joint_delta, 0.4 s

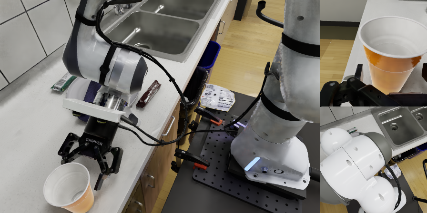R joints 6 17 10 -143 90 118 20, 379 321 147, -9 91 -40, 99 10 1, 88. Camera 129 420 625, 28 -61 -74, -91 -41 0

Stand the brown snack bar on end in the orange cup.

R440390440452356462578500
